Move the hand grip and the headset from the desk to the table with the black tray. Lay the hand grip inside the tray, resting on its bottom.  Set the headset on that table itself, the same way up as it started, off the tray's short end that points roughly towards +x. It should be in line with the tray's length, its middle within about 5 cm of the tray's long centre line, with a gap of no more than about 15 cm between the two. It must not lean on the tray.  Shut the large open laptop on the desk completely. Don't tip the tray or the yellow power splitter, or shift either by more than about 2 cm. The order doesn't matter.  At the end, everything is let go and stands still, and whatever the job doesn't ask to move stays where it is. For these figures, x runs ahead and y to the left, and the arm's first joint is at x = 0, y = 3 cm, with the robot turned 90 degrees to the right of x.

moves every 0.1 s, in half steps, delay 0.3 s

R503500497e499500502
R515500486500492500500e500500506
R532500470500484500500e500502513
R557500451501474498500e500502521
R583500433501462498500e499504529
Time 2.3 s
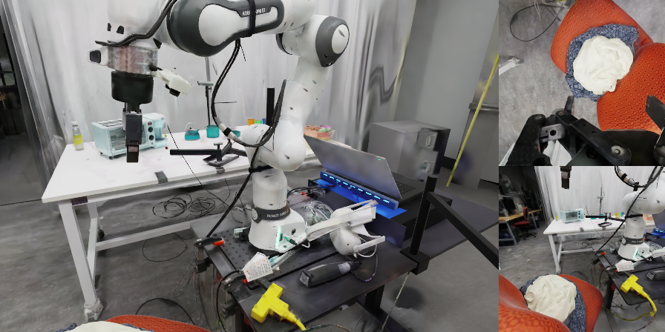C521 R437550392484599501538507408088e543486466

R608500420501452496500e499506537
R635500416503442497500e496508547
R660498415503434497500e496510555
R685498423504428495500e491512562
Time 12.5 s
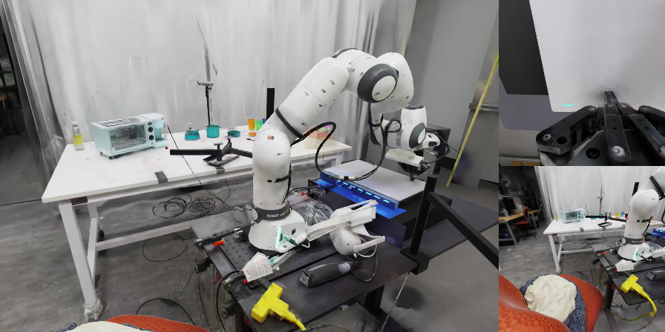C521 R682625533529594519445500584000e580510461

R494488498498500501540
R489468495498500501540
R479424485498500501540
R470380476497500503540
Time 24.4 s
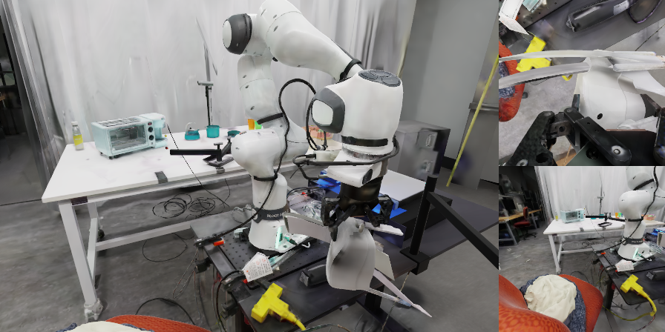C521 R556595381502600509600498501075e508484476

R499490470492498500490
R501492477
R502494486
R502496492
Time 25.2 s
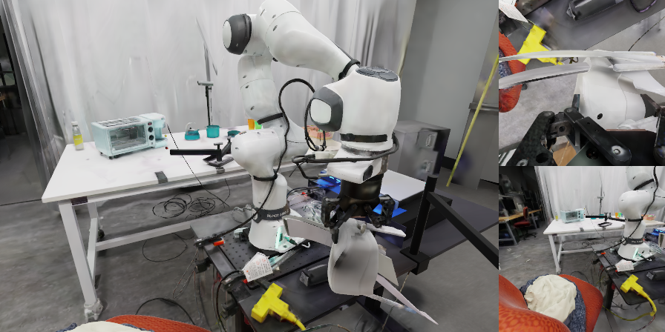C521 R556594377503600504600497502075e508484477

hold
hold
hold
hold
hold
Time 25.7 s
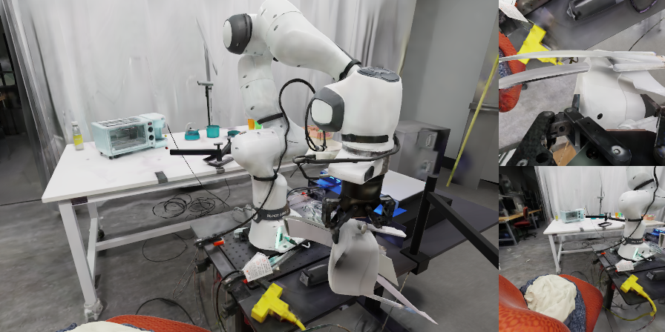C521 R556594377502600504600498503075e508484476

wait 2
R485494495
R470492489
R441484476
R416478468
R382470455
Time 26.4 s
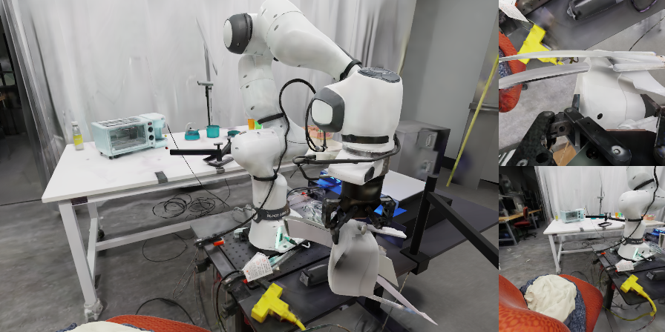C521 R555594376502600504600498502075e509484476

R360464451
R344460444
R338458442
R337460439
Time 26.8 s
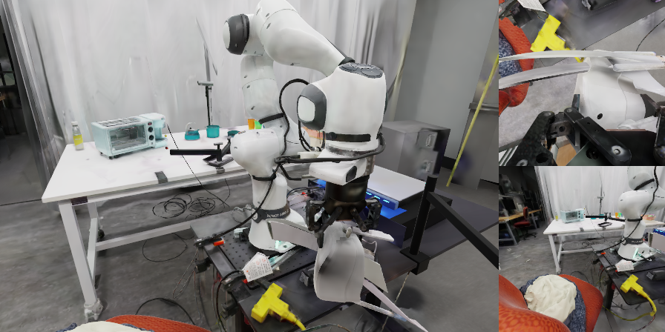C521 R543592370502600503600498502075e509484476

R337462438506498500490
R337464439506498502490
R336466441508498502490
R333468451508496502490
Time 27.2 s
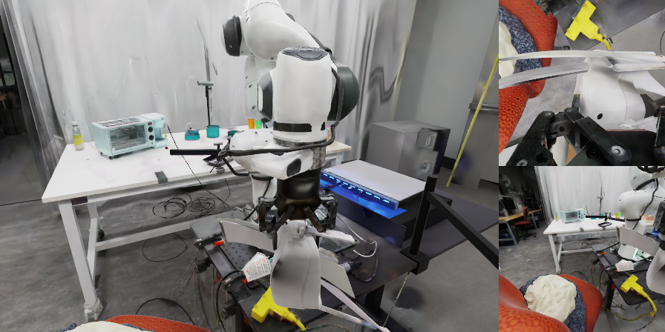C521 R519585361502600502600498501075e508484474

R329468458508496500490
R325470471506496500490
R324470482506496500490
R323472498506496500490
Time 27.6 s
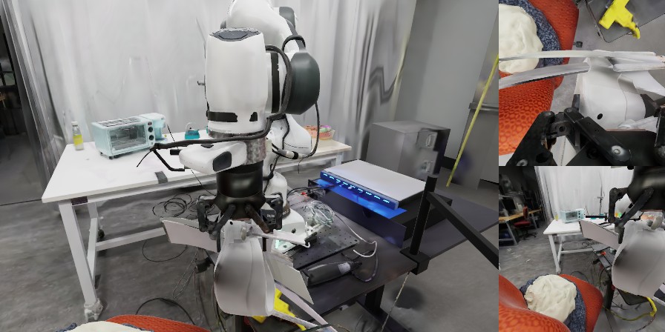C521 R490579352502600502600498501075e507482466

R324474509506496500490
R326476522506496500490
R329480531507496498490
R334482543505494497490
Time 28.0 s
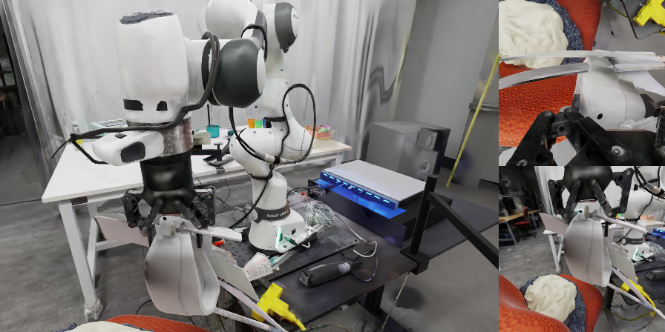C521 R462575350501600502600499502075e506482458

R339484549506494495490
R345486557504496495490
R347488564504496495490
R349488571504496495490
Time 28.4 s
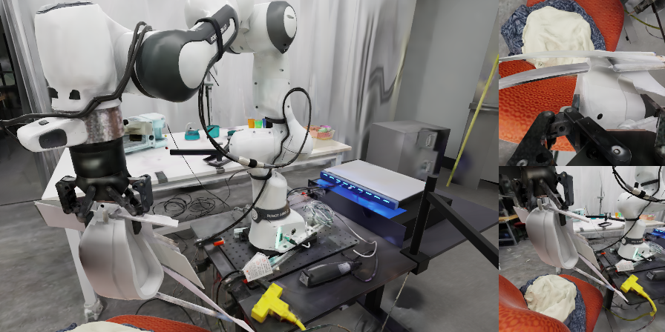C521 R435572358499600504600500504075e504482451

R349490575504496495490
R351490582504496495490
R352492587503496497490
R354492593503496497490
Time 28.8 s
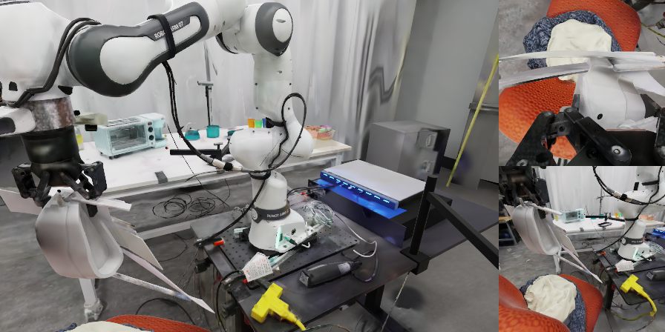C521 R411571370500600504600499505075e501484443

R357492598503496497490
R364492609503496497490
R370492617
R381492629
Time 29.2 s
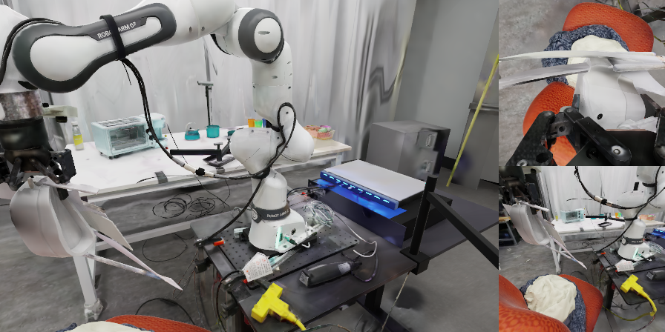C521 R391570384501600505600499507075e497487435

R391492636
R407492645
R420492651
R433492651
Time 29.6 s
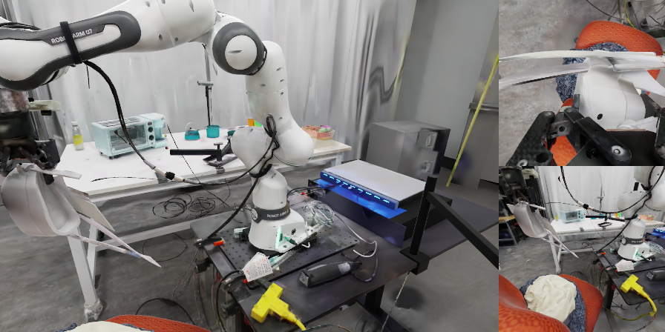C521 R372570403501600506600498508075e488492429

R442492648
R451492627
R457492606
R467490574
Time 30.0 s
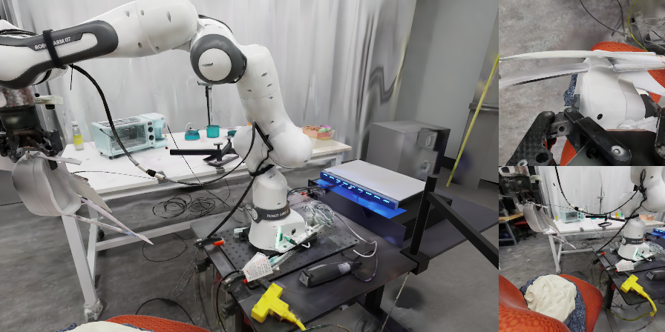C521 R359571431502600507600498508075e478496431

R474490551
R483490522
R489490503
R494490492
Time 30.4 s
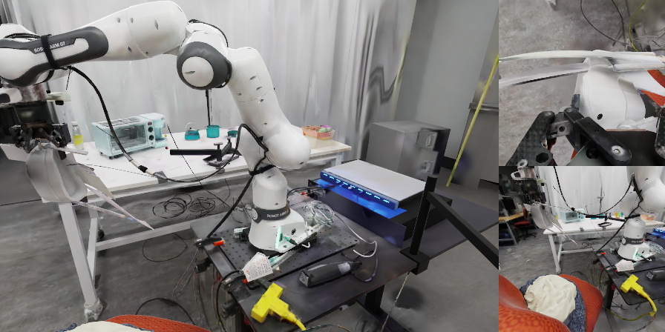C521 R354571448502600508600497508075e473498434

R497488489
R497488491
R498488493
R499488496
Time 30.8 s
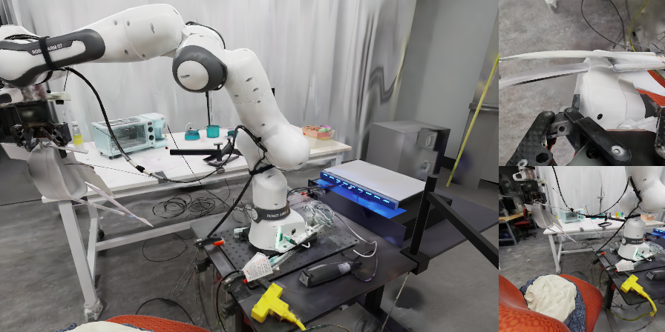C521 R353571449502600508600497509075e471499434

R498492499
R499496502
hold
hold
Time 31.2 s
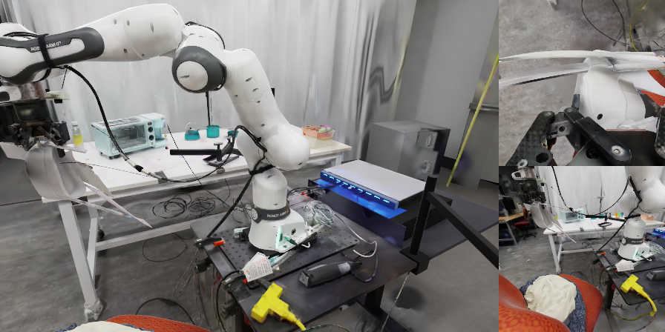C521 R353570448502600506600497508075e471500434

hold
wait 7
R499502502e502498501
R497506518502498501490e497500503
R491514543504498501490e490504512
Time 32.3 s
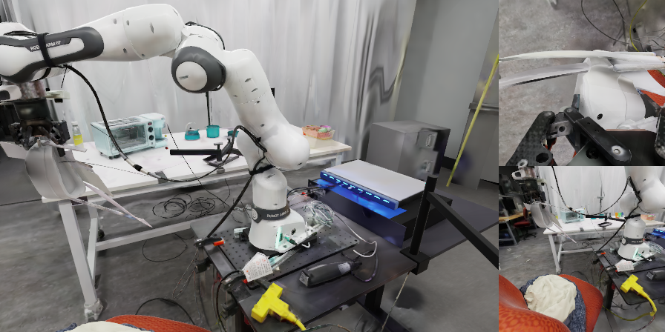C521 R353570448502600506600497508075e470500434

R485522577508498500490e483506522
R479532611510500501490e473510534
R473542642515500500490e464514548
R469548668516498501490e459518559
R472552688516496501490e457520571
